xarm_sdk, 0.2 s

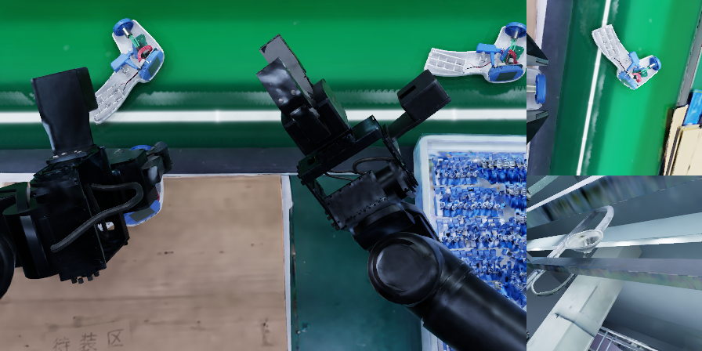R 500 -15 242, 61 59 53, 67 -4 -74, 106. L 431 127 95, 59 -14 -79, 8 -97 23, 44. Camera 145 -5 841, 33 -2 -94, -1 -100 1
right.set_servo_cartesian([500.1, -14.6, 242.2, -54.6, -24.6, -62.7])
right.set_gripper_position(843)
left.set_servo_cartesian([431.0, 127.0, 95.2, 163.7, -34.1, 13.9])
left.set_gripper_position(350)

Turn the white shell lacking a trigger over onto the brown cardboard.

right.set_servo_cartesian([499.8, -15.5, 238.2, -55.3, -24.5, -62.5])
right.set_gripper_position(848)
left.set_servo_cartesian([408.4, 126.0, 71.6, 169.6, -36.1, 8.8])
left.set_gripper_position(177)
